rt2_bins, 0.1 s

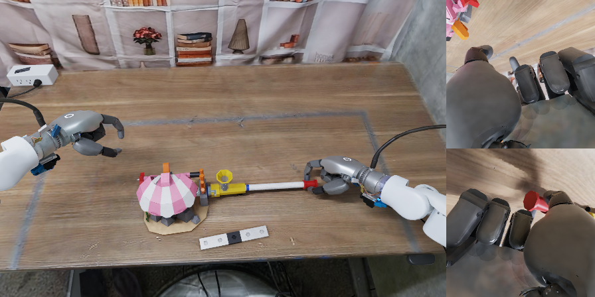R 476 -287 26, -3 50 -86, -100 0 3, 17, tips -45 -151 231, -44 -177 231, -14 -138 140, 5 -143 133, 21 -150 124. L 547 219 181, 3 -42 -91, 100 -1 4, 32, tips -67 147 221, -65 188 221, -32 150 130, -10 154 129, 2 168 110. Camera 34 -9 875, 57 -4 -82, -7 -100 0

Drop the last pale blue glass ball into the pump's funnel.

0 128 128 128 128 128 128 255 128 128 128 128 128 128 128 128 128 128 128 128 128 128 128 129 133 127 127 129 132 164 128 128 128 128 128 128 128 128 128 128 128 128 128 128 128
